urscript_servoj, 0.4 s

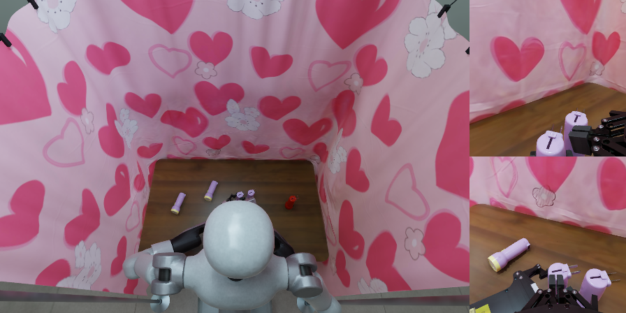R joints -16 26 -36 -130 19 29 -26, 374 -30 148, 86 38 -34, 40 -92 -1, 2. L joints -17 36 69 -103 -33 -4 28, 408 -18 85, 82 -55 -19, -56 -83 0, 40. Camera -90 7 1364, 51 0 -86, 1 -100 0
servoj([-0.2775, 0.4564, -0.6216, -2.2727, 0.3277, 0.4990, -0.4488]) # right
rq_move(247) # right
servoj([-0.2886, 0.6231, 1.2073, -1.8002, -0.5710, -0.0726, 0.4884]) # left
rq_move(106) # left

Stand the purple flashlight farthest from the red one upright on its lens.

servoj([-0.1366, 0.3938, -0.5847, -2.2798, 0.4831, 0.6692, -0.3284]) # right
rq_move(169) # right
servoj([-0.2779, 0.6406, 1.2086, -1.8189, -0.5674, -0.0756, 0.4938]) # left
rq_move(27) # left
